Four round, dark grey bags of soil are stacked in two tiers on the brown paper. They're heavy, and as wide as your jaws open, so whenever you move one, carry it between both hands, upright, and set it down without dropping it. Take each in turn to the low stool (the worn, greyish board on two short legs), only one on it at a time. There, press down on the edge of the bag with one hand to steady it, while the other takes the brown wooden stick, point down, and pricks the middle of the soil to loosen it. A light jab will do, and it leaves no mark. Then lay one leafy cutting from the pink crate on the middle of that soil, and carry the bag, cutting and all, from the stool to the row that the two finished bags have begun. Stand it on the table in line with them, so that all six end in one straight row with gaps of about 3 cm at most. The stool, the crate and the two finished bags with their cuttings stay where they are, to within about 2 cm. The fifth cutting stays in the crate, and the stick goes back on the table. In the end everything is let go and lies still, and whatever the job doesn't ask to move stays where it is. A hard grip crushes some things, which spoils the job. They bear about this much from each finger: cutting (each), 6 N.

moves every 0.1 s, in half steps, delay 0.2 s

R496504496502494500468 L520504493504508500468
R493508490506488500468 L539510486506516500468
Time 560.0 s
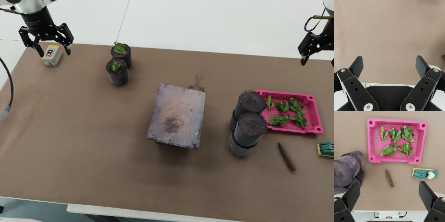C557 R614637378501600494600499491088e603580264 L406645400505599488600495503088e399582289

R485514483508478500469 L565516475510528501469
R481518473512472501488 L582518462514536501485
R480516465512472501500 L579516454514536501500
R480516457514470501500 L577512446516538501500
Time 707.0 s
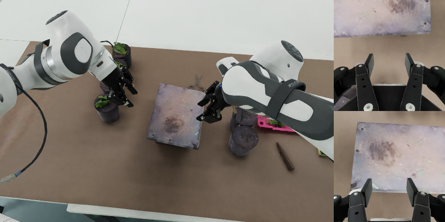C557 R527671359449586508517500599056e593578245 L470672374546588488480497402056e402579273

R611508450 L570494464504494492500
R593508455 L558494469504494492500
R595508455 L558496469504494492500
R597508453 L560498469502494492500
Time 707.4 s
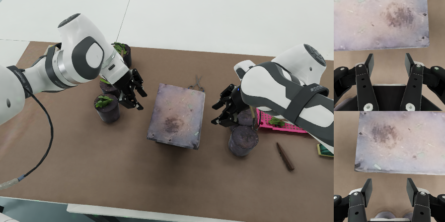C557 R541671355450586509517500599056e595578238 L480672370546588488480498402056e403579272

R607508452 L568500468502496492500
R591508455 L558502473502496492500
R595506455 L559506475502496492500
R599508453 L563510477502494492500
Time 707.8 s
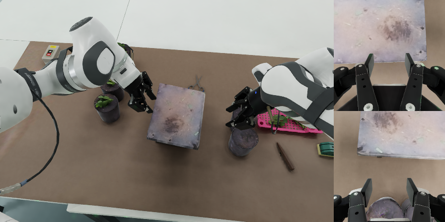C557 R550671353449586509517500599056e595578234 L487671367546588489480498402056e404579272

R611510452498502494500 L573512476500494492500
R595510455498502494500 L561512481500496492500
R597516455498502492500 L563512481500496492500
R599520453496502492500 L567512484500496492500
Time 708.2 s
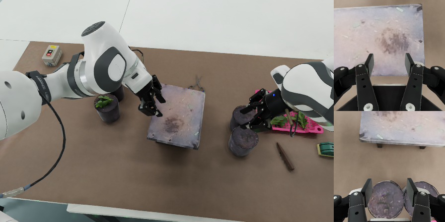C557 R563670350448585510518500598056e597578230 L497673363546588489480499402056e406579272

R609524450496502492500 L577512482500496492500
R591522455496502492500 L567508486500496492500
R574540456496502494500 L565506487499496490500
R558554459496502492500 L559506491499496490500
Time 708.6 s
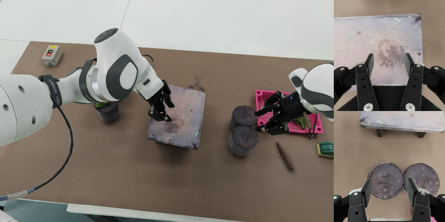C557 R575672348448585510519500598056e597579228 L504675359545588490479499402056e408579274

R550564459496500492500 L556506493498496492500
R548564467498500492500 L554504495500496492500
R546558472498502492500 L548504497500496492500
R537544478498502492500 L536500498500496492500
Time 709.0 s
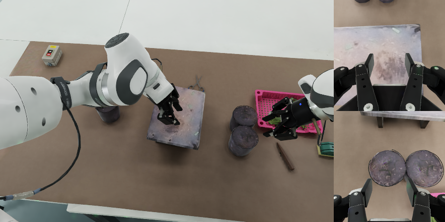C557 R580677346448585510518500598056e598579228 L510676357546588489479499402056e410580275

R529542480498502494500 L530500500500496492500
R525538481498502494500 L528498499500496494500
R523540483496502494500 L528498499500496494500
R521540483 L530500500500496494500
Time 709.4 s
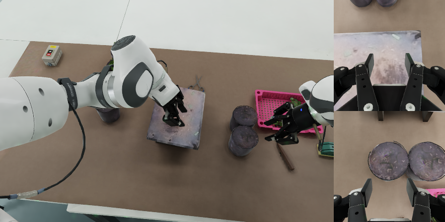C557 R582681345449585510518500598056e598578229 L513677357546588489479499402056e411580276

R519540485 L528500499500496494500
R517540485 L528502499500496494500
R517536485 L524502501500496494500
R515530485 L522500503500496494500
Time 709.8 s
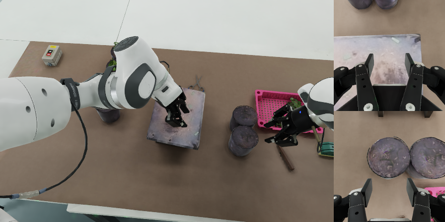C557 R583684345450586509519500598056e598578230 L515677356546588489479499402056e412581277

R513522485 L518498503500496494500
R511518485 L516498503500496494500
R511516487 L516496503500496494500
R511514487 L516496503500496494500
